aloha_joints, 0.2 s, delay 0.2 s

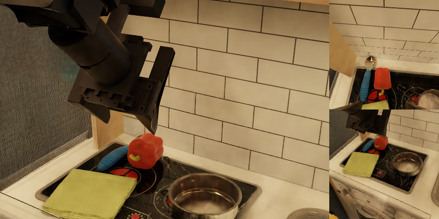R joints 10 92 55 -7 4 4, 401 63 101, 71 6 -70, 8 -100 0, 74. Camera -75 -291 390, 77 48 -41, 53 -85 0
[0.178, 1.612, 0.958, -0.118, 0.070, 0.066, 1.00]

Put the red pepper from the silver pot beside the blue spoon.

[0.189, 1.572, 0.935, -0.126, 0.079, 0.077, 0.99]
